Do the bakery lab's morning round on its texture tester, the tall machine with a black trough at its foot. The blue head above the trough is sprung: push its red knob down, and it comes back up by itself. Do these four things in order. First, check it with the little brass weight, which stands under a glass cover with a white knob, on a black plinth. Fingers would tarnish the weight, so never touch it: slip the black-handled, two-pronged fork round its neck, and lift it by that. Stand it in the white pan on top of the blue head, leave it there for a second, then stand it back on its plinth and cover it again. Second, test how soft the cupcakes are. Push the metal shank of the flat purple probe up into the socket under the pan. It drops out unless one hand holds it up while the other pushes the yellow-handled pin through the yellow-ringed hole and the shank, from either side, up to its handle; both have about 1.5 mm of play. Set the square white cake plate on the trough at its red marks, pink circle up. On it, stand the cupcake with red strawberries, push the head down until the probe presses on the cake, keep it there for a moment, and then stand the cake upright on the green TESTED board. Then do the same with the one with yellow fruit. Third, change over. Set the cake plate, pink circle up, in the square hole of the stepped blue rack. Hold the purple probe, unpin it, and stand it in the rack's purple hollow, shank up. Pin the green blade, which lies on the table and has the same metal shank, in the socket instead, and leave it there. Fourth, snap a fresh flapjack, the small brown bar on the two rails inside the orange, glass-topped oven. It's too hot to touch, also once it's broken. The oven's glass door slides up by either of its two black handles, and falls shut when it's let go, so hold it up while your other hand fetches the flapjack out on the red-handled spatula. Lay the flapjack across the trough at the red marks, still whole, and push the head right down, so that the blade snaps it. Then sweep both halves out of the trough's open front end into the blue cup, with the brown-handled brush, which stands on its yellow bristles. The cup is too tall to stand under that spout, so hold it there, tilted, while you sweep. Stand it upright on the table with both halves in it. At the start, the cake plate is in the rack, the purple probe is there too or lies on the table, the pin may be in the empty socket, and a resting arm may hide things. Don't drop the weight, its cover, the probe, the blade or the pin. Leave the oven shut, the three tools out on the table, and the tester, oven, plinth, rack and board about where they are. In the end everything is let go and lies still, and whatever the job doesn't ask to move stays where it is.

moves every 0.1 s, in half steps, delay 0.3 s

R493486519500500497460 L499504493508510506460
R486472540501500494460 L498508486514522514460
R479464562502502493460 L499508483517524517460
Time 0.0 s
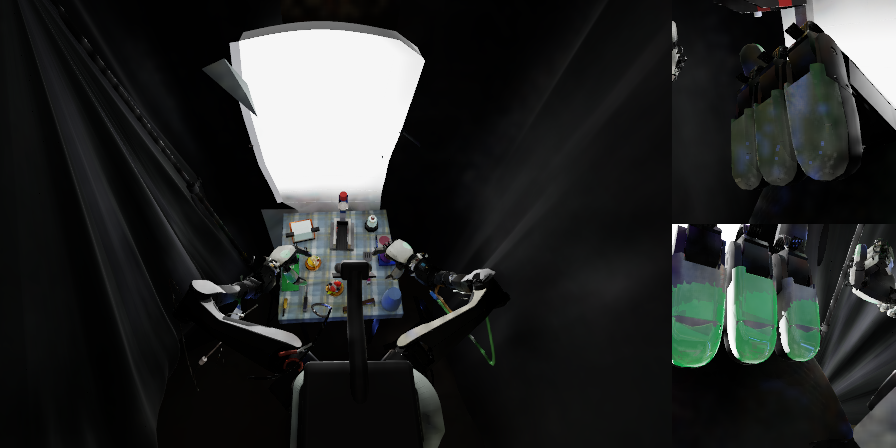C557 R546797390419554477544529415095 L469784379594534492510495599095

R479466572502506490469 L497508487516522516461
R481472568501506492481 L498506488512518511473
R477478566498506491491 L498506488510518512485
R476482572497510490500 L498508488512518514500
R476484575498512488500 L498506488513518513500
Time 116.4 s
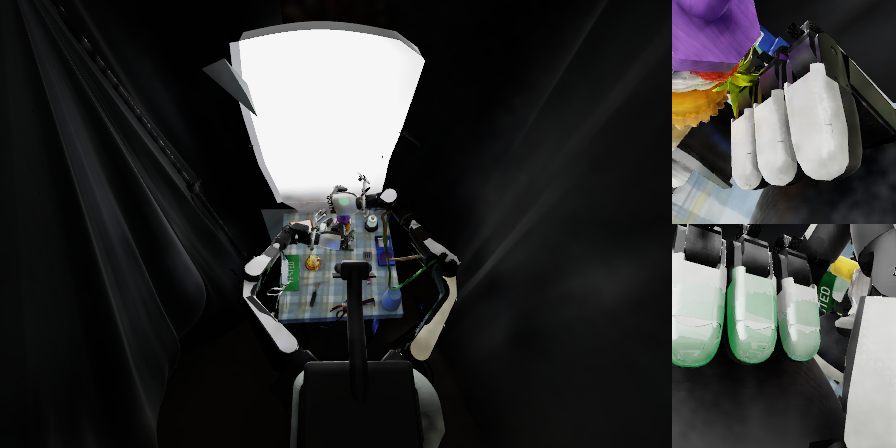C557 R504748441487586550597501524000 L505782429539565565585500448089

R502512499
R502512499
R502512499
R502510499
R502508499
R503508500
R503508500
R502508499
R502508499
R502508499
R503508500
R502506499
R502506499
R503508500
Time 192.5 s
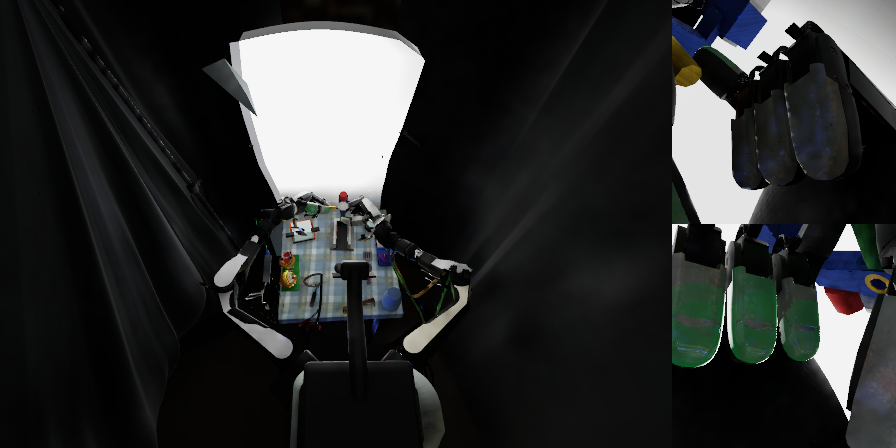C557 R506763430402483504495501400018 L491753430597477510503551586012

R498504501498500501520 L513500500
R500504500498500501517 L511500501
R500516497498498494510 L510500499
R501524494496498493508 L507498499
R499524493496498493506 L504500499
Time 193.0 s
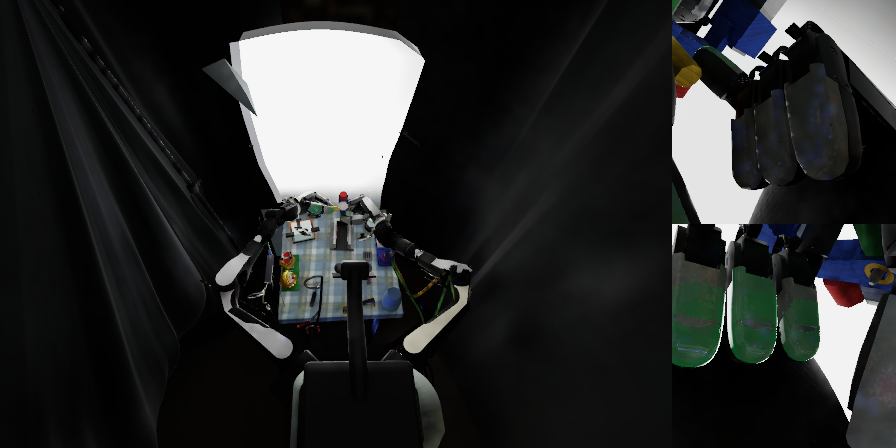C557 R506761431402479505494502400023 L495753430597477510504551586012

R499524493496498493506 L504500499
R499518496496498495505
R500512497499498498505 L503500500500500500520
R500506500500500497505 L504500499500500500520
R501504502500500497505 L503500500500500500516
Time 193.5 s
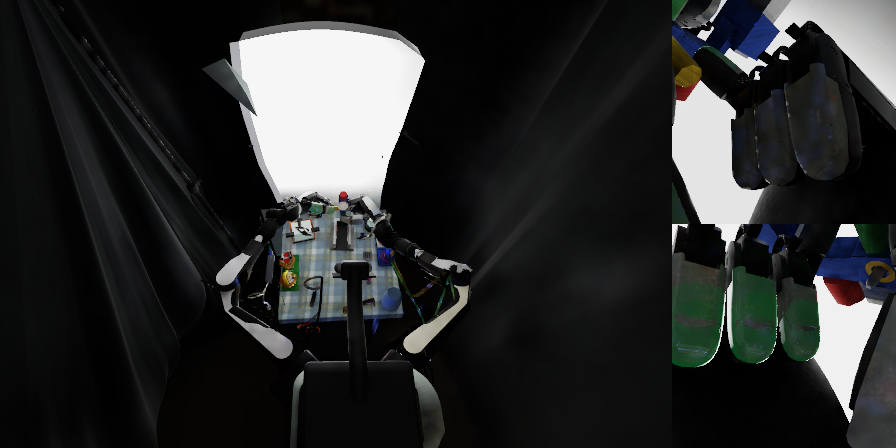C557 R506762430402481505495501400027 L495753430597477510503551586012

R500500500498500501505 L502500499500500500509
R500500500500500500505 L497500500500500500507
R500500500500500500505 L497500500501500502506
R500500500500500500505 L498500501500500500505
R500500500500500500505
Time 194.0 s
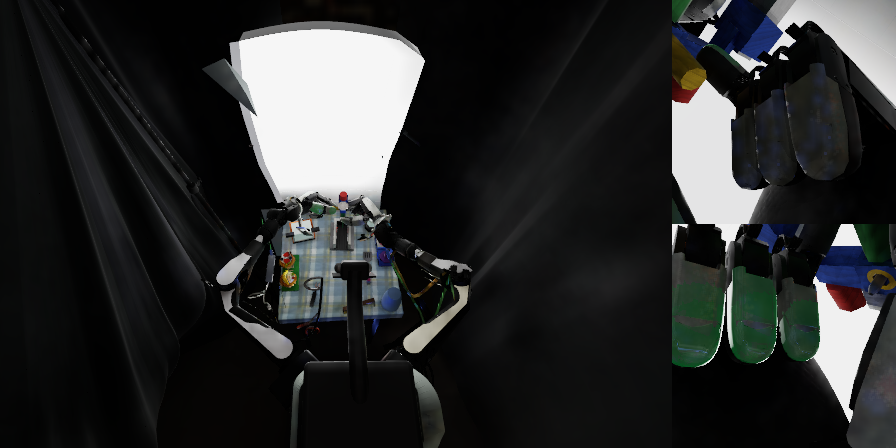C557 R506763430402482505495500400028 L496753430597477509504551586022

R500500500500500500505
hold
hold
hold
hold
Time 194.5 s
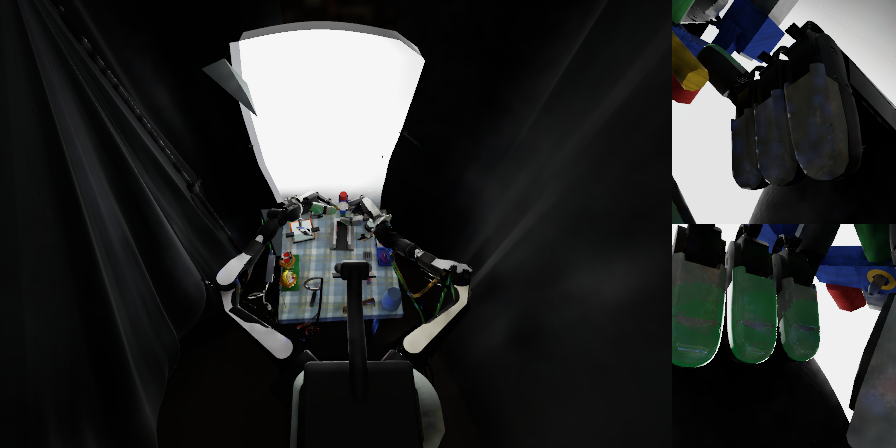C557 R506763430402482505495500400028 L496753430597477509504551586022

R520502499 L479504500
R540504498 L457508499
R561506498500500497495 L439508502497496500512
R574506501502502496495 L429510505497494500512
R565506490511496485500 L424518503497500513510
R556506479519488479500 L423524502495504522508
R541506471524482475500 L428528501496506529506
R534508472524482472500 L437526503496506532505
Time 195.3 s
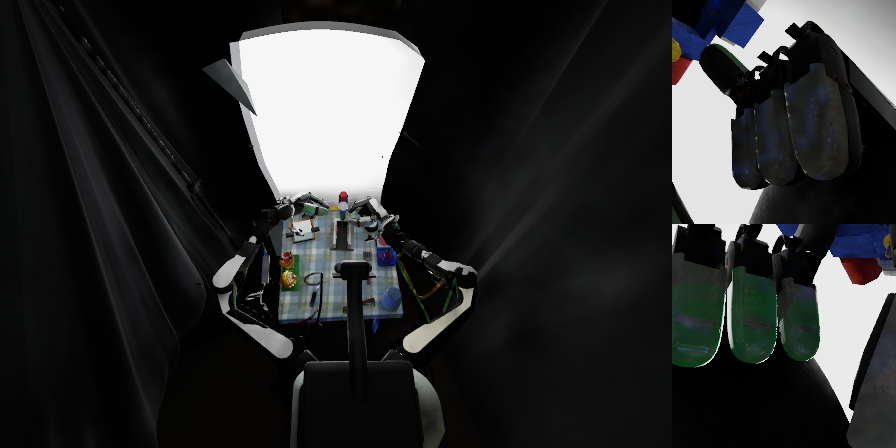C557 R514763429402482503497501400028 L487754429597478507504550587028

R525510471524482472500 L446530501495508535505
R523508471525482474500 L450530500497510537500
R518510469524482475500 L457530499495512535500
R517512467524482475500 L459528501495510535500
R514510467524480475500 L460528502495510535500
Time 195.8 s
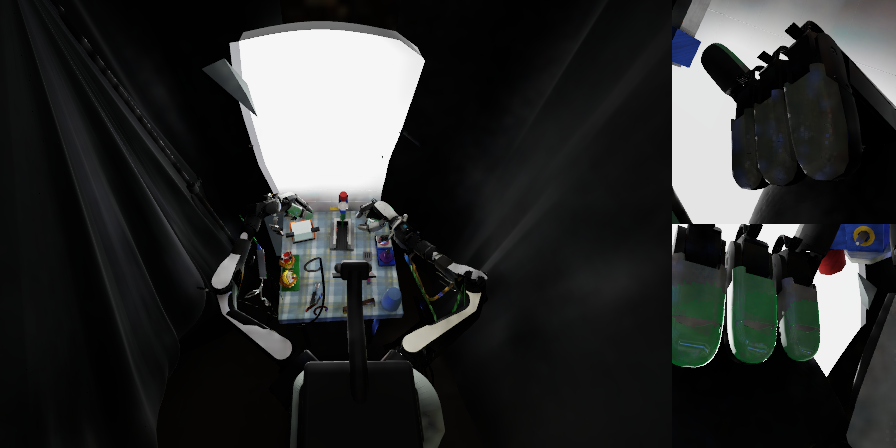C557 R522765422401503486514519403028 L471762429600506502496552585030

R513508468522480476500 L462528501495510535500
R511510470524480475500 L463528500495510535500
R513512468524480475500 L465530498495510535500
R512514467524480475500 L466530500495510535500
R510514468524480475500 L465532498495512535500
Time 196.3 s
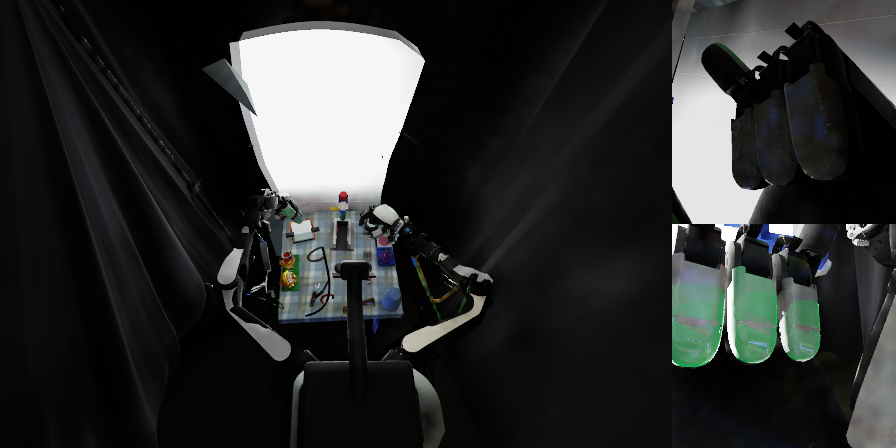C557 R525769415408528473535531412028 L460769429593536492487552584031

R510516468522480476500 L466530500495512535500
R509516467523480478500 L466530500495510535500
R509518467525480477500 L466532500495510535500
R507518465522480476500 L467534498494510536500
R507522465521480475500 L467532498494510536500
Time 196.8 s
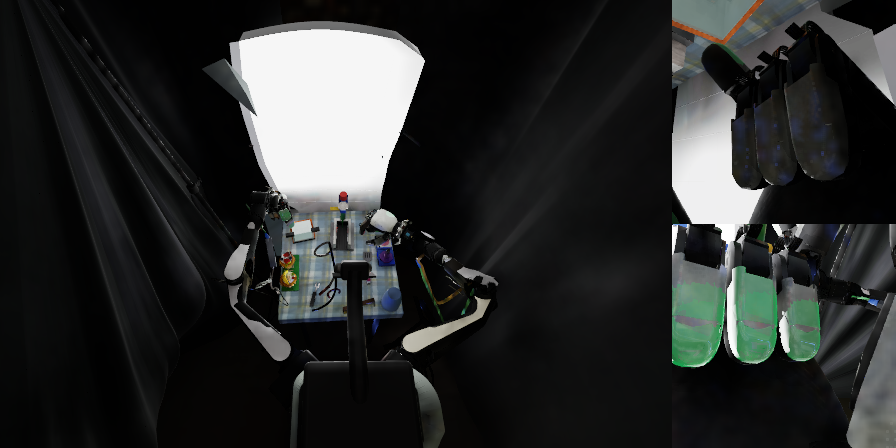C557 R528773408421552467556538426028 L450776429577562482480550584031

R509524467521480475500 L469532497495512535500
R507524465522480476500 L483520498497508521500
R507524465522480476500 L496510498499504508500
R506526464522478476500
R507528465521480475500
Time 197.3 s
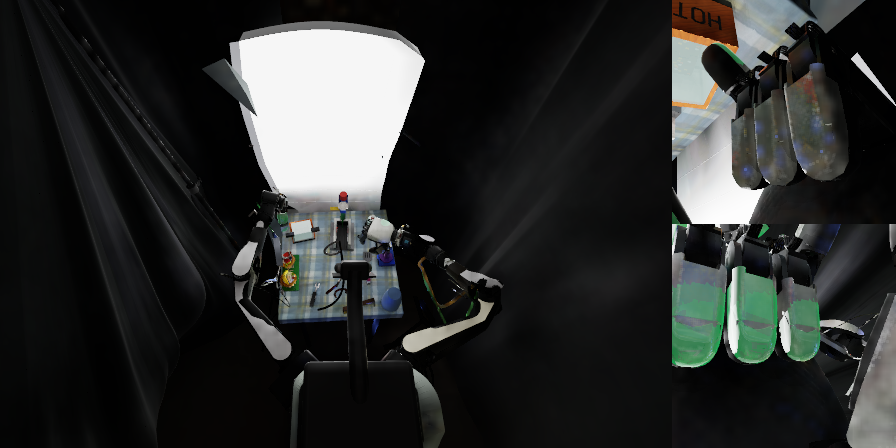C557 R530778401441573467575536445028 L442783428554580474473546585031

R506530464521480475500
R505530462522480476500
R506534464521480475500
R506536464521480475500
R505538465521480475500
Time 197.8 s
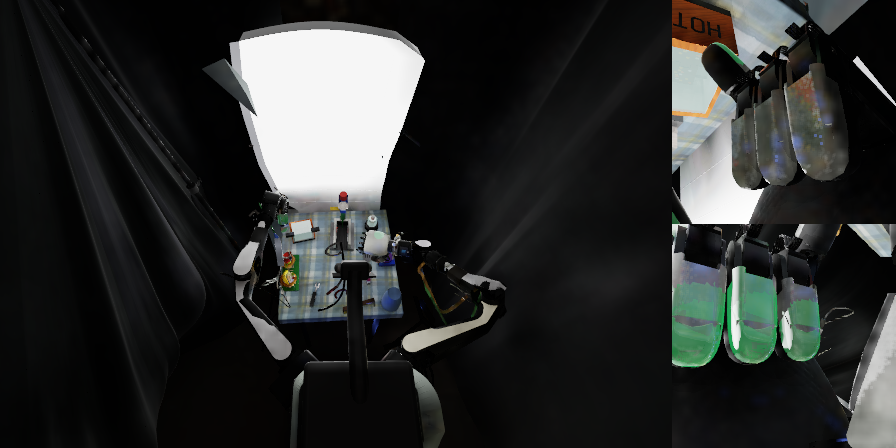C557 R531785393462589475590528466028 L442784428552581473473545585031

R505540462521480475500
R503542463518480477500
R502538467513484481500
R501532473511488485500
R499520483508492491500
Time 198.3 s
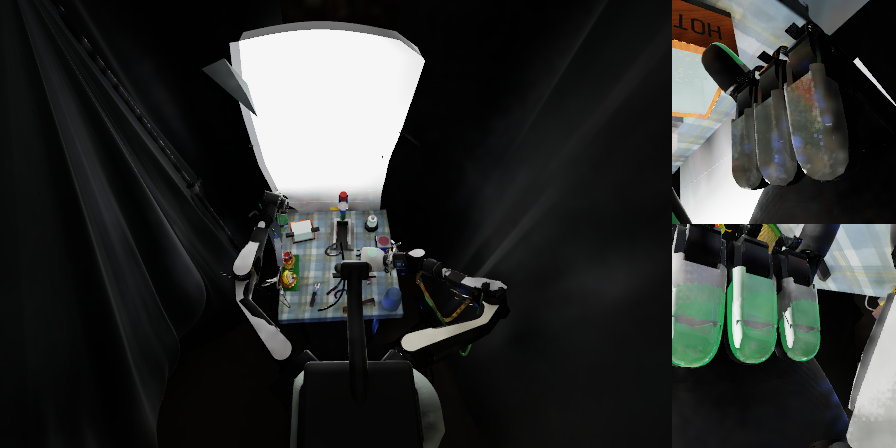C557 R533793386485598490598513486028 L442784428552581473473546585031

R498518486503494495500
R499518490503496495500
R498520488503496495500
R495518488502496496500
R495516488502496496500
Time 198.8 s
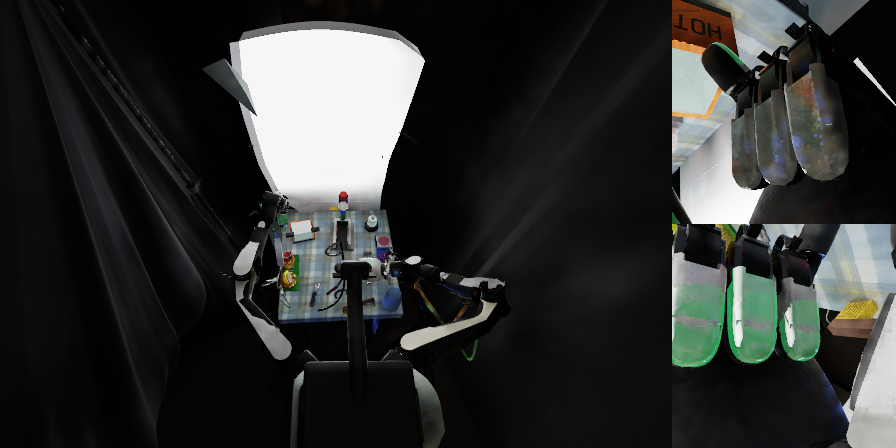C557 R534800382497600498600503495028 L442784428552581473473546585031

R497516490
R497514490502496496500
R498510491
R498504494
R496502495
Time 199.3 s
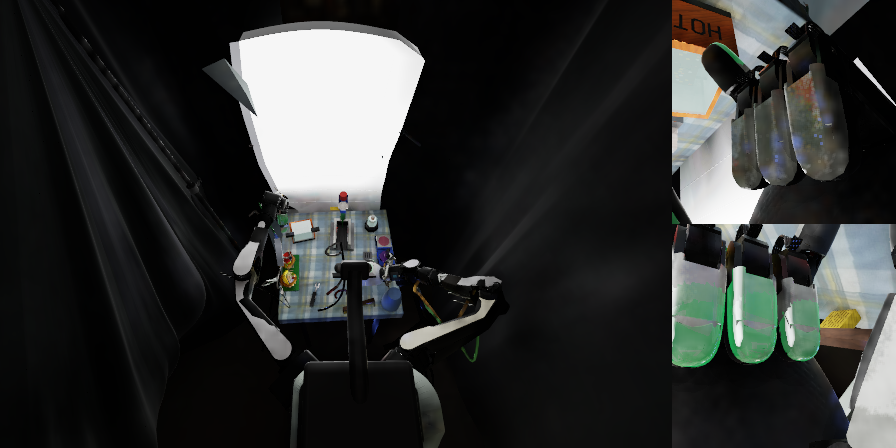C557 R534803381500600501600500497028 L442784428552581473473546585031

R497500497
R497500497
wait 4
R500514500 L500502497513500500500
R500528500 L503502495527502498500
R500536497 L498504486533506499500
R503534500 L493504482533506499500
R501522502 L488504486521504500500
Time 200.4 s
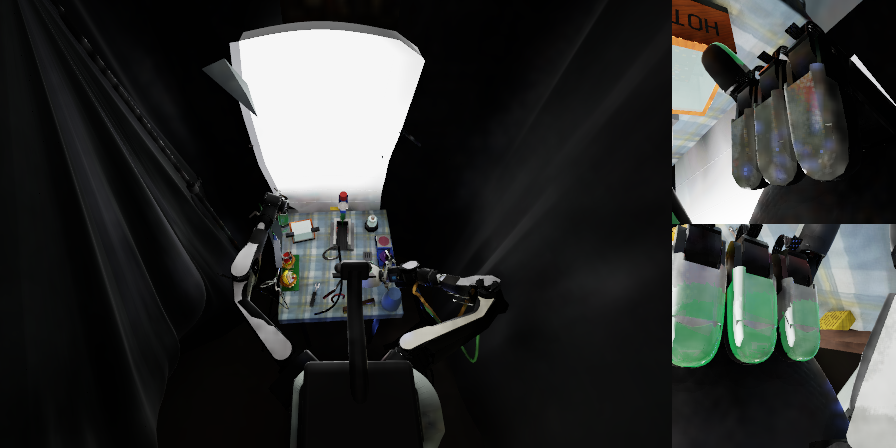C557 R533806380500600502600500499028 L443784428553582481472539588031

R501518502 L491504486520504502500
R500516503 L498504491523502499500
R503518503 L501504489521504500500
R503512503498502501474 L498506488521504500500
R504506502498502501474 L498506488524504501500
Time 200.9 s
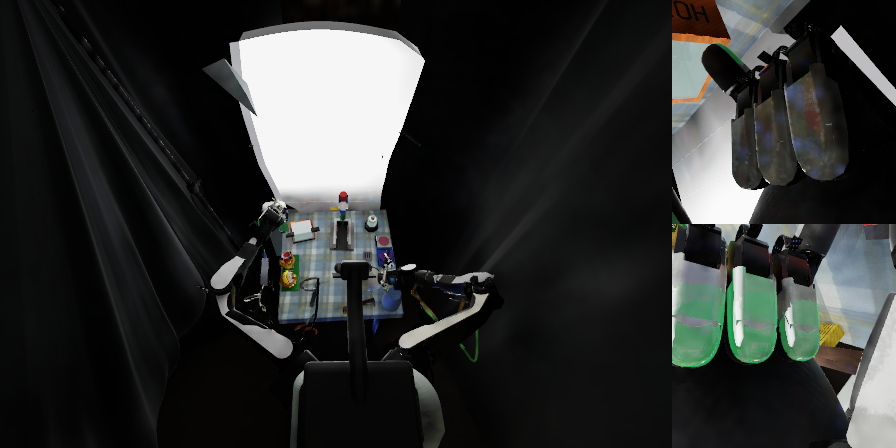C557 R533811380501600501600499499028 L443785427554584497473521594031

R503502500500502500484 L498510488523506502500
R501500502500500500491 L498512488519506505500
R503500503500500500491 L496508493511504504500
R503500503500500500491 L498504494
hold
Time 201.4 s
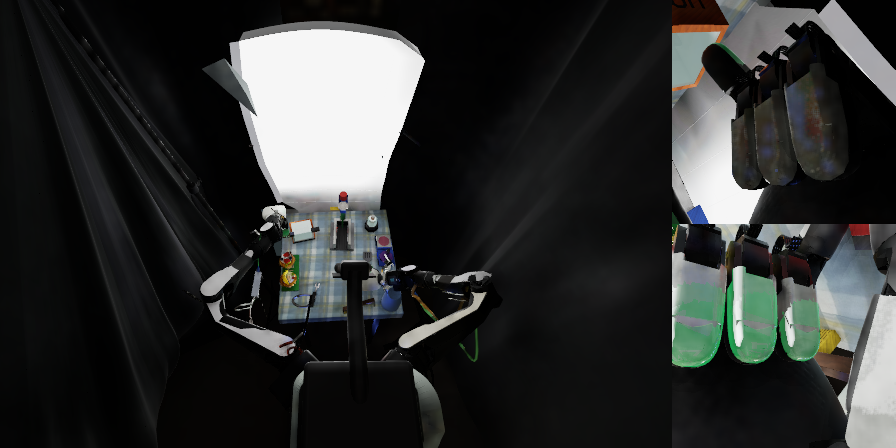C557 R533812380500600501600500498013 L444787425556582513475502597031

hold
hold
R501480502 L503514500
R500462503 L507526502
R475454492 L508534501
R452452483504496502491 L515534503
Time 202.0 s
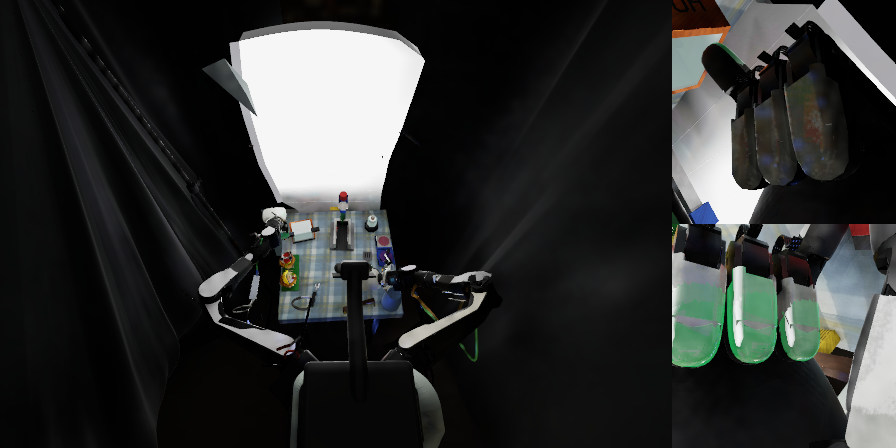C557 R533812380500600500600500498013 L444788424556582515476499597031

R431464474504492502491 L510528502
R422476472503490503491 L507522502
R421484474501490502491 L505518503
R417490481501488502491 L504510502498500501467
R410492486503488503491 L501504502498500501467
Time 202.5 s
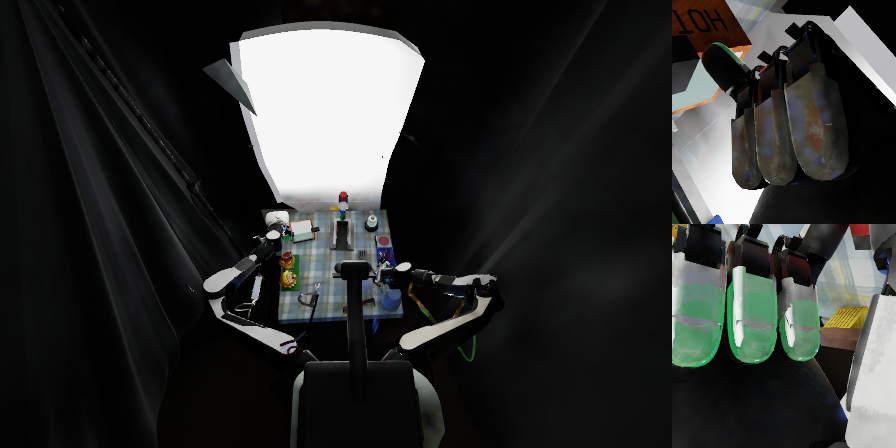C557 R526804377501600500600499500013 L446794424556582515476499597031

R411494491503488503491 L501500502499500498479
R411496493501486502491 L501500502500500500490
R412496498501486502491 L500500503500498500490
R409496500504486502491 L501500502500498500490
R408498499503486503491
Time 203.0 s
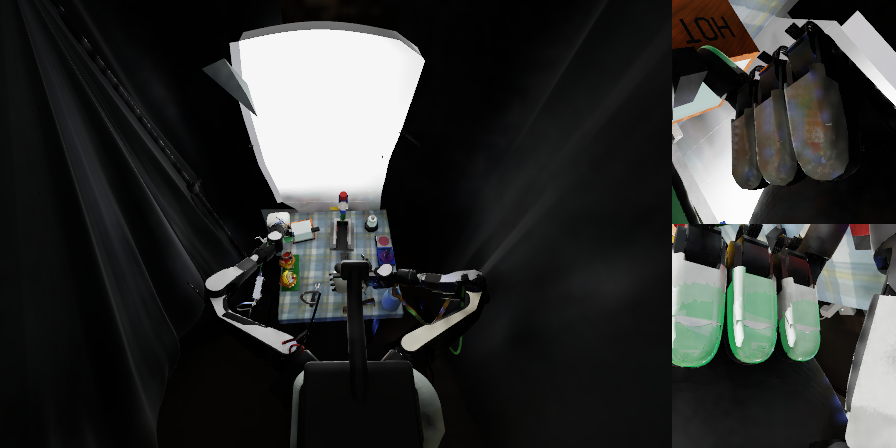C557 R508803374501600499600500507013 L447796424555582513477500597014

R406500500503486503491
R416500500501488502491
R422502513501488502491 L503490500
R424504527501488502491 L502480499
R438504528501492502491 L503478500
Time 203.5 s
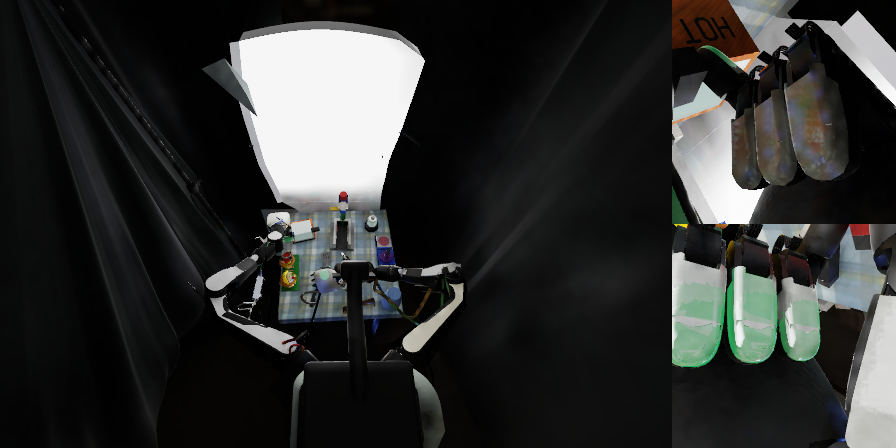C557 R488803375500600500599500515013 L447796424555582514477500597014

R450504537501494502491 L498476501
R461508538498494501491 L498478501
R468508543498496501491 L498478501
R479504528 L498484501
R483502520 L498484501
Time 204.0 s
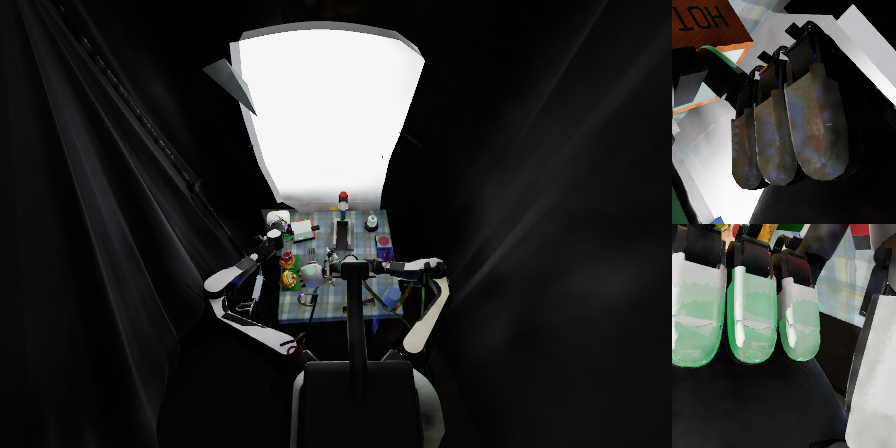C557 R477804381500600500598500522013 L447793424555583513476500597014

R483502517500496500491 L498482501
R483502520 L498482501
R485502520 L498484501
R489500515 L498486501
R492500506 L498484501
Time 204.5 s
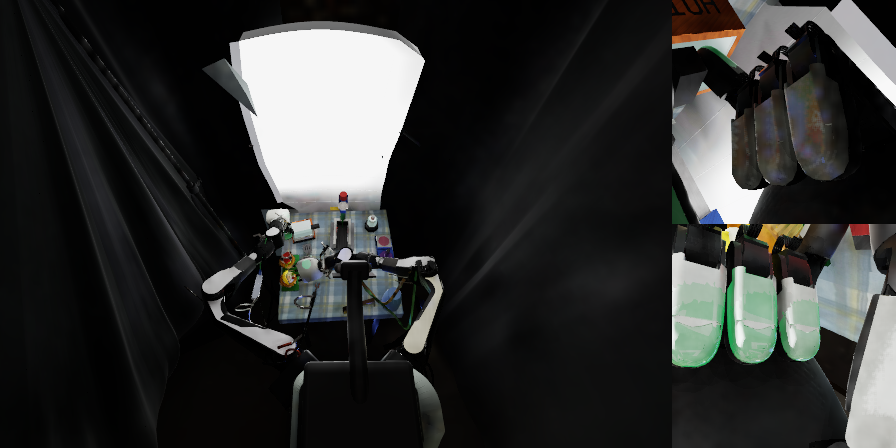C557 R473806388500600500597500524013 L447790424555583513476500597014

R496498501 L498482501
R496498498 L498480501
R497498500 L498482501
R497498500 L498488501
L498492501
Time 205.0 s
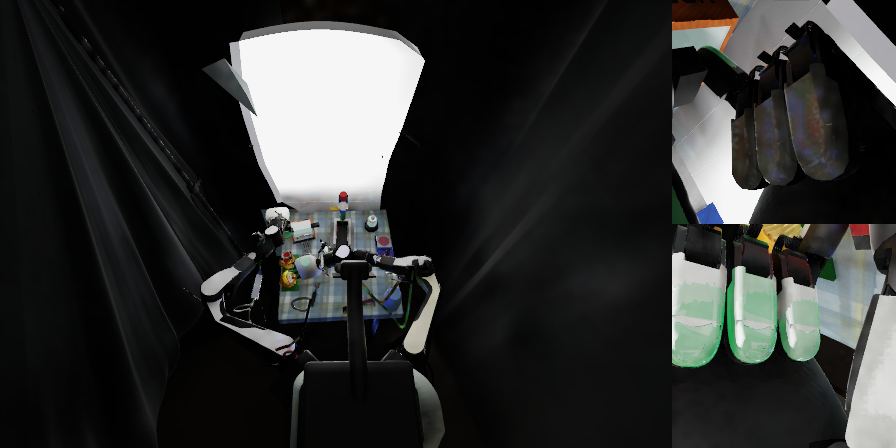C557 R472806390500600500597500524013 L447787424555583513476500597014

L497494500
L498494501
L497496500
L497496500
L498496501
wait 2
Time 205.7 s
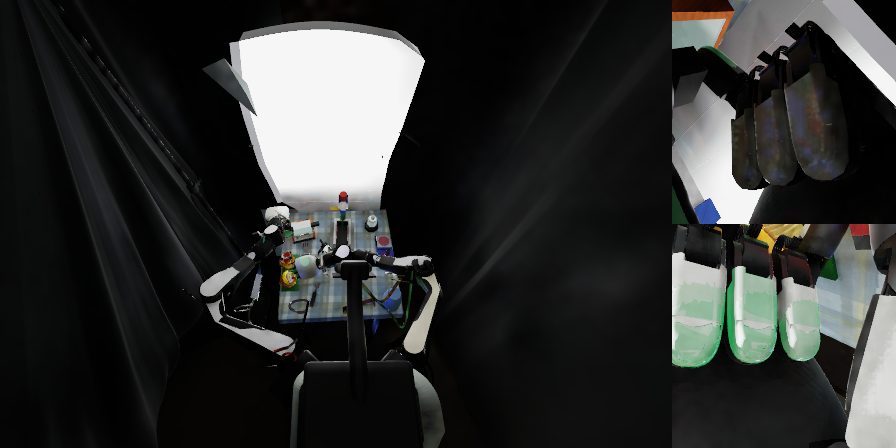C557 R472806390500600500597500524013 L447786424555583513476500597014

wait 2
R499500508
R498500520500498500491
R499500527501496502491
R499500527
R498504525
R495508525
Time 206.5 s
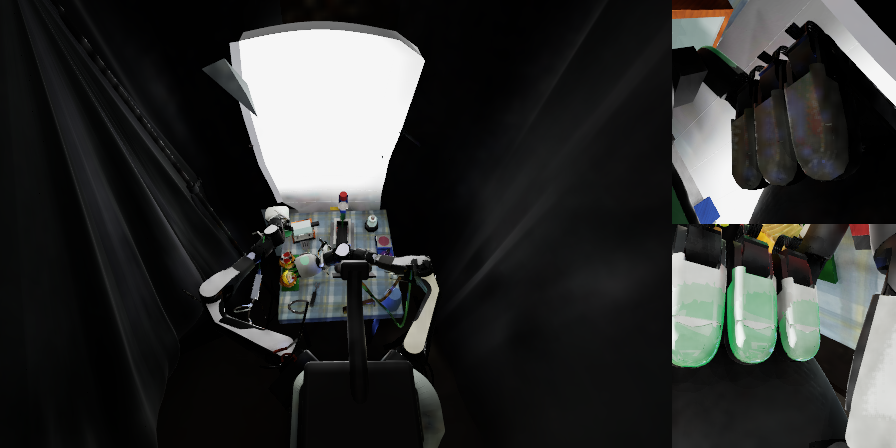C557 R471806393499600501597501526013 L447785424555583514476500597014

R491508526
R491508526
R489506527
R491502526
R491500523
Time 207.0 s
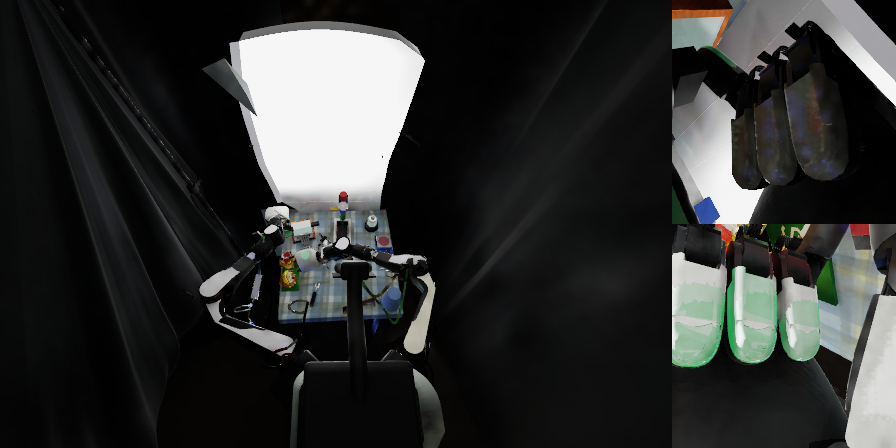C557 R471807399499600501597501526013 L447785424555583514476500597014

R492500512
R492500509
R495502509
R496500514
R496500517
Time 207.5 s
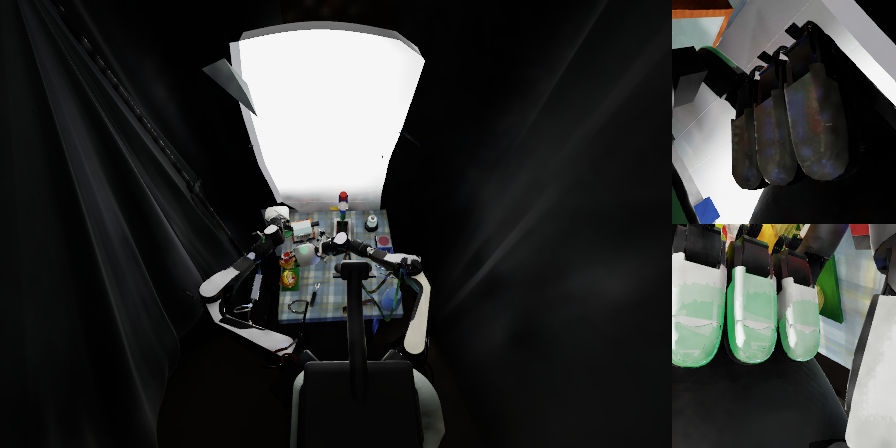C557 R469808404499600501597501526013 L447785424555583514476500597014

R494500515
R494500508
hold
hold
hold
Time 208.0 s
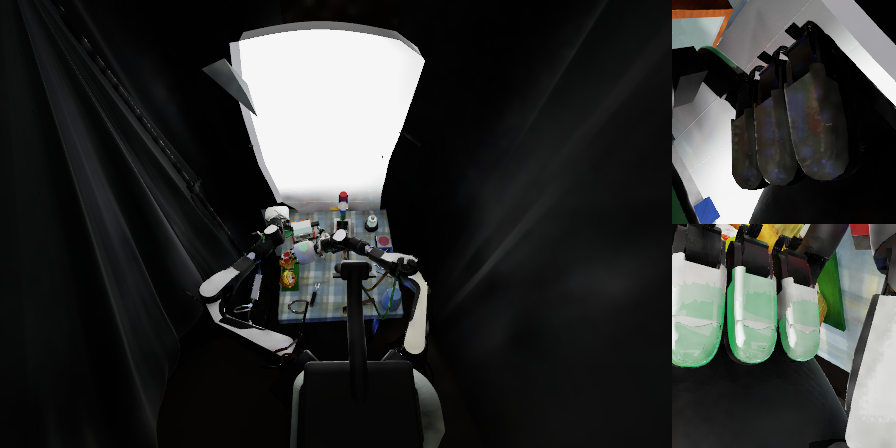C557 R468808408499600501597501525013 L447785424555583514476500597014

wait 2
R503498503
R502496506497500500491
R502492506
R502488506
R500486500
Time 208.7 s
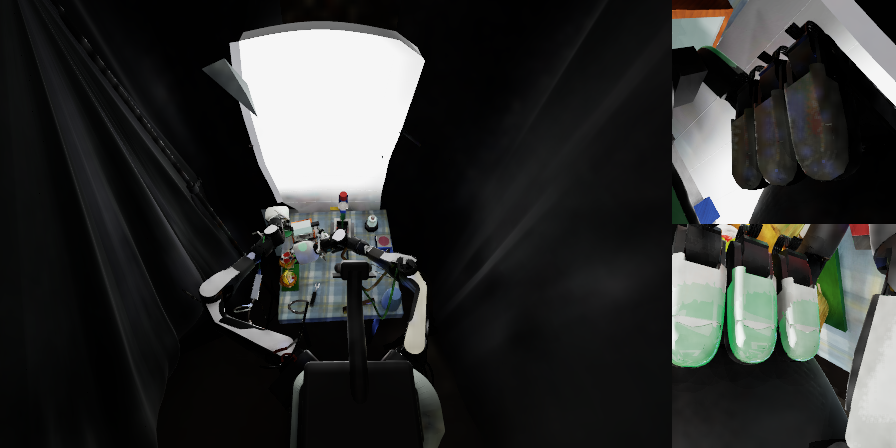C557 R468808408499600501597501526013 L447785424555583514476500597014

R500484500
R506492485
R511500473
R515506462
R515504462
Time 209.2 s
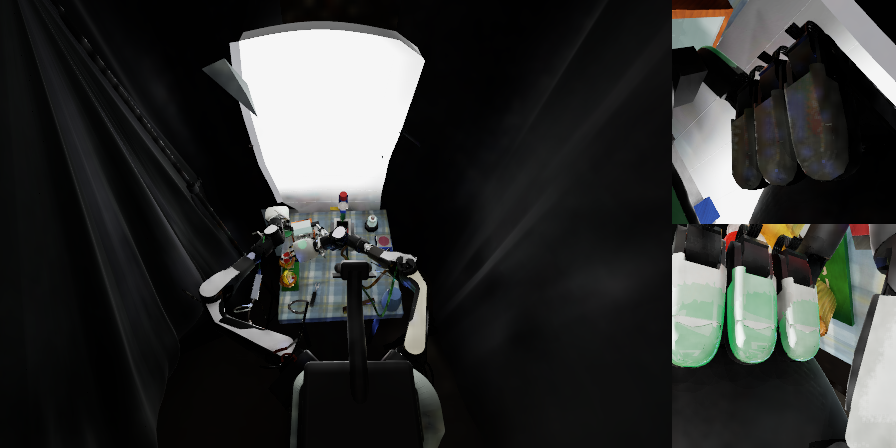C557 R468805408499600500597501526013 L447785424555583514476500597014

R518504462
R516502463
R516502463
R516502463
R516502466
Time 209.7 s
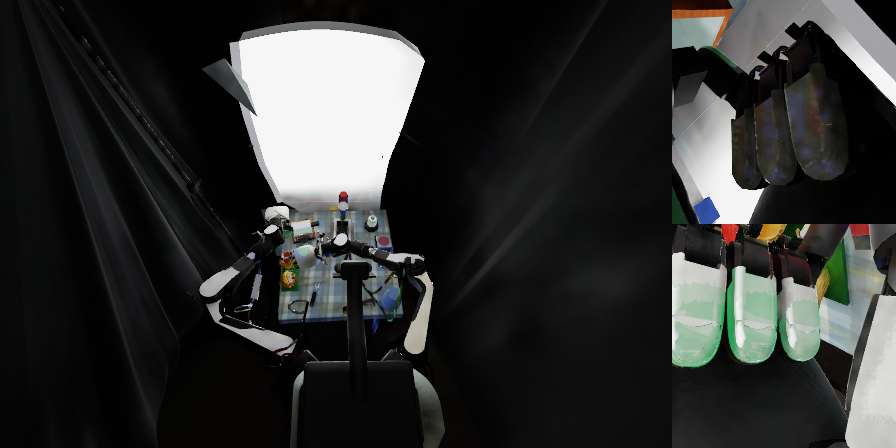C557 R469805399499600499596502527013 L447785424555583514476500597014

R514502470
R512502477
R508500488
R507490484
R508482478
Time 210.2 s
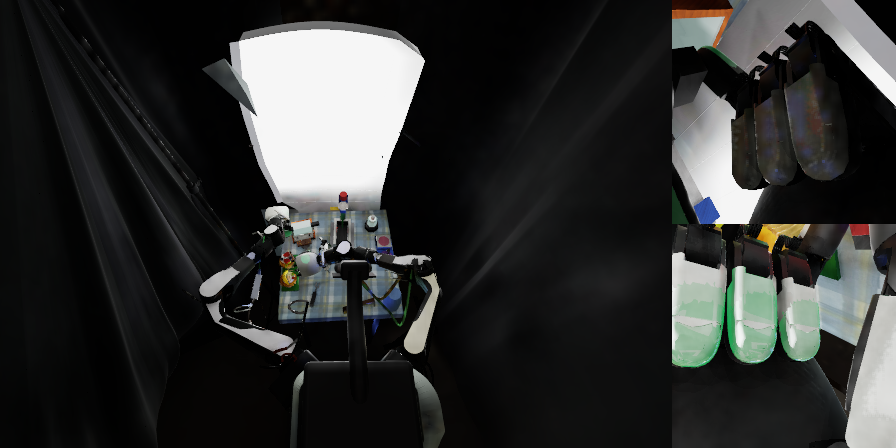C557 R472805392498600500596502527013 L447785424555583514476500597014

R506486482
R502492493
R504498502
hold
hold
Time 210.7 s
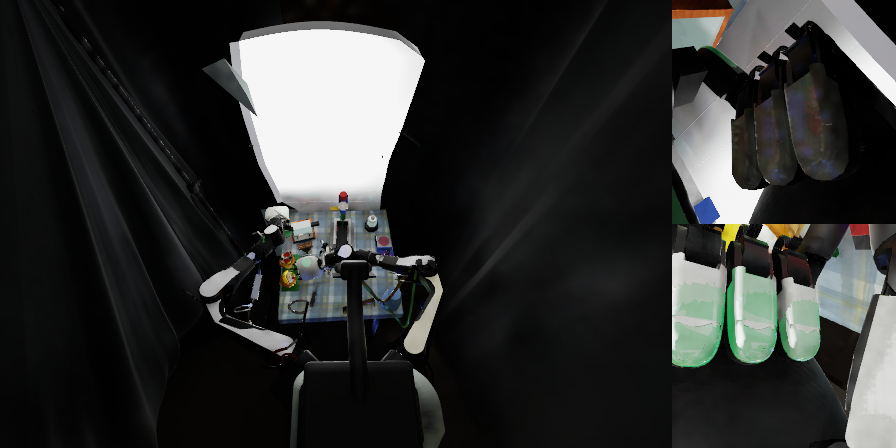C557 R473803387499600499596501526013 L447785424555583514476500597014

hold
hold
hold
hold
R502486499 L498516501
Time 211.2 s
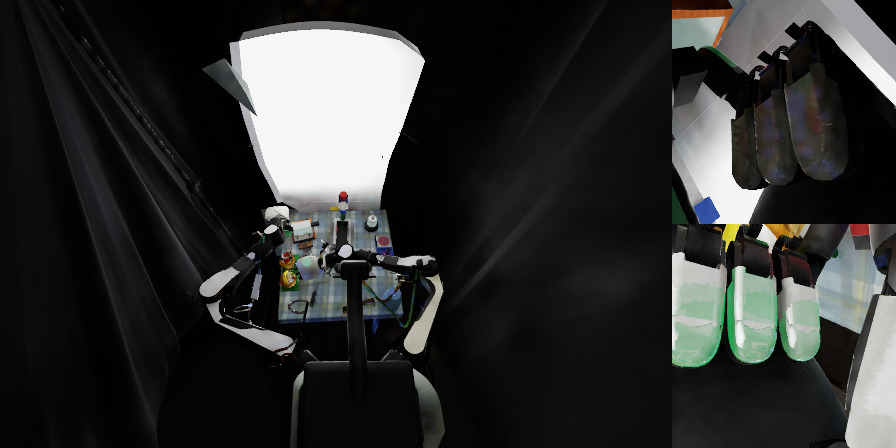C557 R473803388499600499596501526013 L447785424555583514476500597014

R502472499 L498530501
R512450498501502502491 L497538500
R524436498501506502491 L497540500
R543434495503510500491 L497538500
R554438496503514500491 L497538500
R543460498503510500491 L496526498
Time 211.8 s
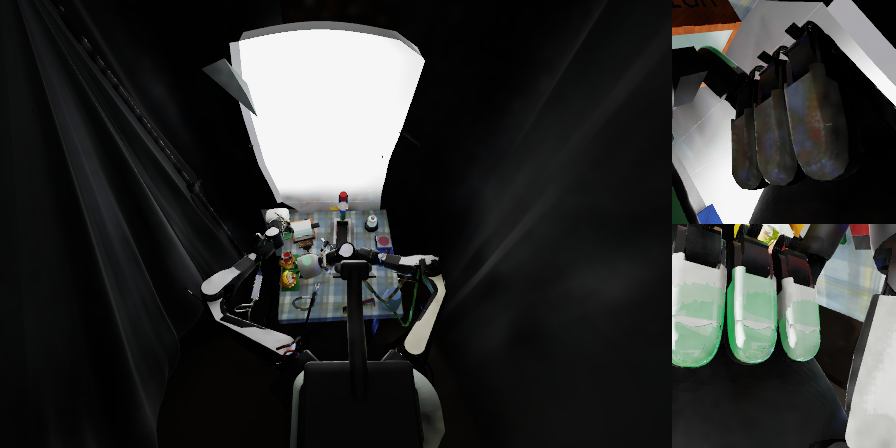C557 R474797387499600498597501525013 L447790425556582515476499597014

R550470500504512502491 L496514498500500503526
R563472497503516500491 L497506497498500501526
R550478495500512500491 L499504498498500501519
R558490501503514500491 L495486497498500501513
R570500499503518500491 L488466495498500501509
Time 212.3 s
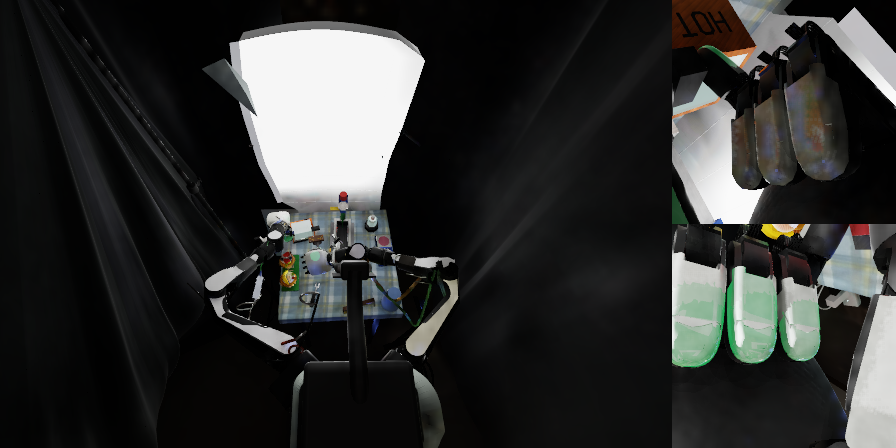C557 R484786385499600500599501516013 L447795425555582514476499597018

R557502497500514500491 L490466498502498499506
R560516507499514498491 L489458496502498499469
R564526517500516500491 L491450495500502503468
R547522518499512498491 L514436501501504507479
R530516524497508497491 L534434506500506513500
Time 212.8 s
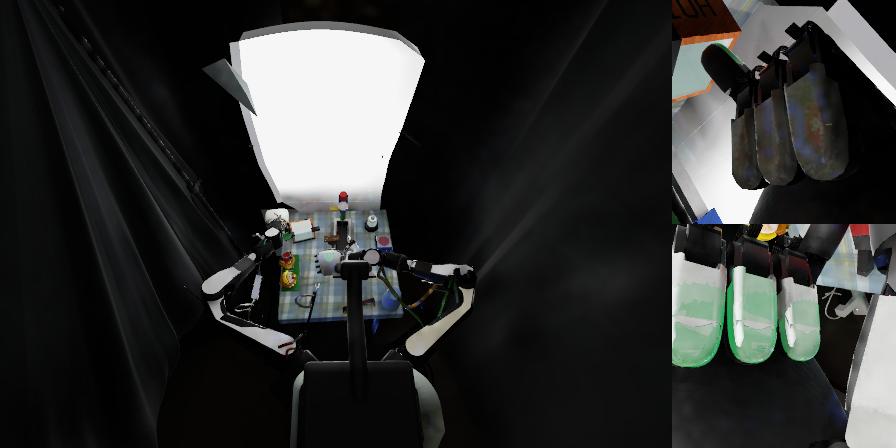C557 R497785384499600501600501505013 L445790425554583514476499597026

R510506528 L548440507500510513500
R503502529 L563444510500512513500
R499502527 L563446513498512517500
R496500527 L563444513498512520500
R496500527 L568446513500514518500
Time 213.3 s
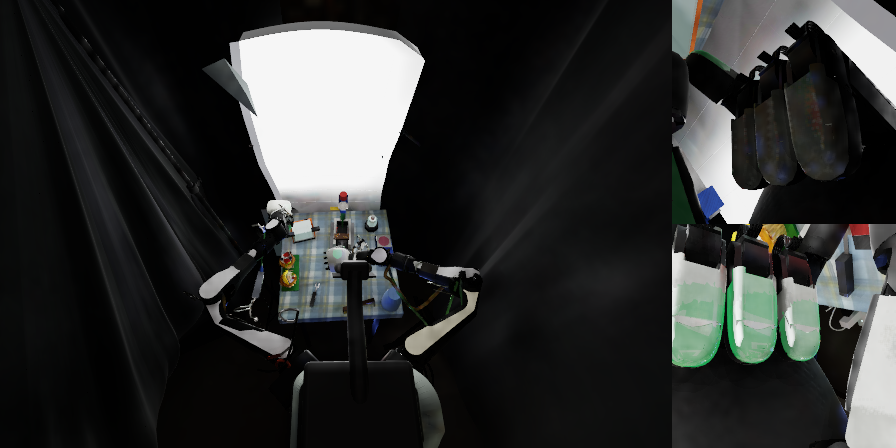C557 R505788389500600501600500499013 L448776426545588512481496598000

R498500525 L567448515501514520500
R498500525 L567450515501512520500
R498500517 L549468509499508511500
R498500517 L552468509500510513500
R498502520 L552462509498510520500
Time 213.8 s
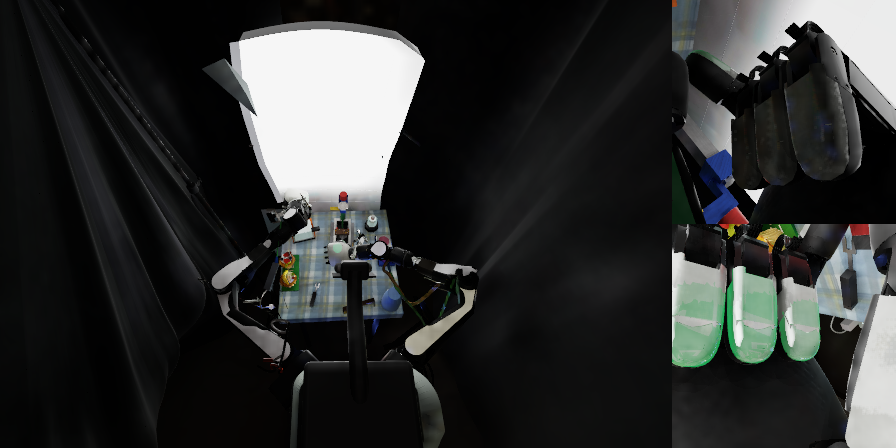C557 R505788395500600501600500499013 L461763429530595508493494600000

R498502525 L560450515500512521500
R500500518 L553466510500510513500
R498500510 L555468509500510513500
R496500501 L555464509500512518500
L563456513500512521500
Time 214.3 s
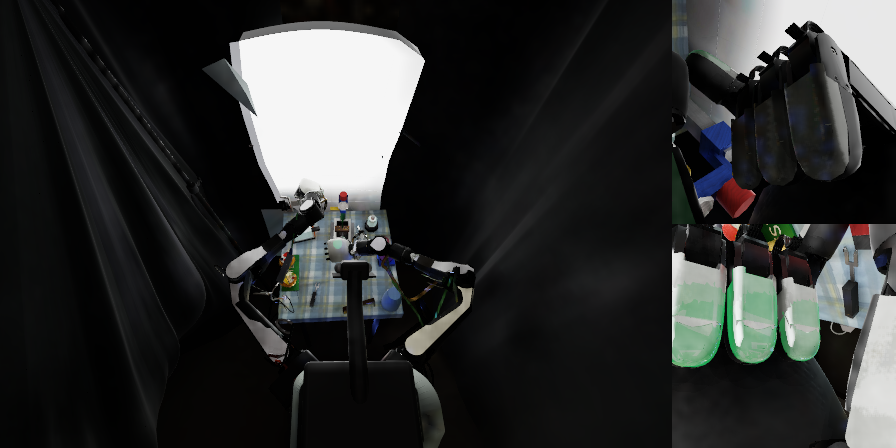C557 R505789400500600501600500498013 L474752432516598507503492600000

L575452515500516521500
L580454514501516523500
L576456513500514521500
L571462511500514521500
L564468511500512518500
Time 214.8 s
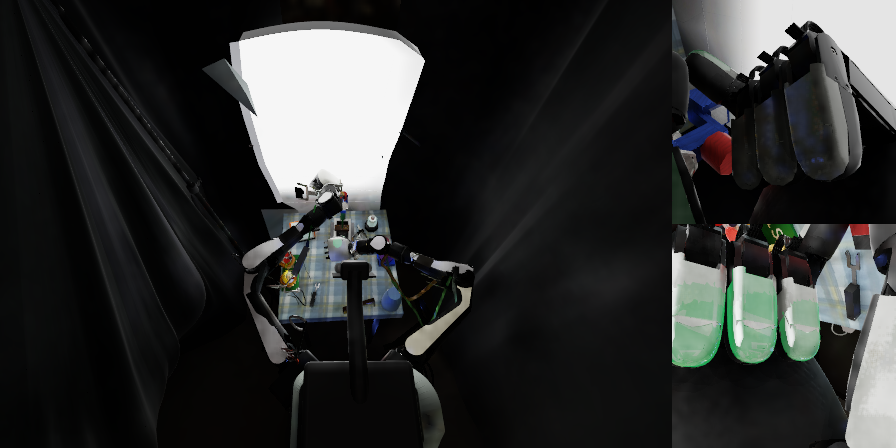C557 R505789400500600501600500499013 L484743435500600506513494599000

L555476509500510516500
L545482507499508511500
L538486505499508508500
L531494506499506508500
L524500504499504508500
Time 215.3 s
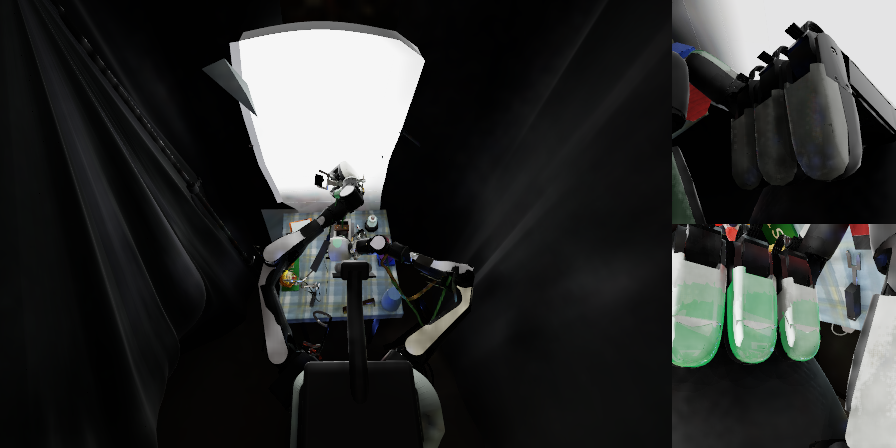C557 R505789400500600501600500499013 L498735438483598507523497597000

L521504503499504506500
L521506503499504506500
L518508503499504508500
L517508504499504508500
L514508501499504506500
